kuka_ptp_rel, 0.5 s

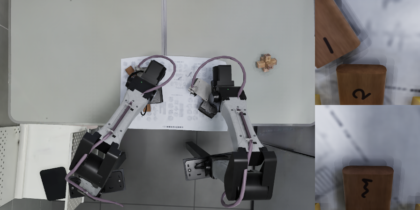R joints -8 92 47 -45 0 -55, 244 -252 17, 0 1 -100, 73 -68 0, 63. L joints -38 119 82 -53 1 -35, 298 -13 14, -1 0 -100, -6 -100 0, 64. Camera 217 -45 990, 4 -1 -100, -15 -99 0

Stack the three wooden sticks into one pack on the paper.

R: PTP_REL {A1 -0.02, A2 0.06, A3 -0.09, A4 0.08, A5 -0.01, A6 -0.10}
R: GRIP(22.9)
L: PTP_REL {A1 -0.19, A2 -0.03, A3 0.00, A4 0.10, A5 0.19, A6 0.06}
L: GRIP(23.9)
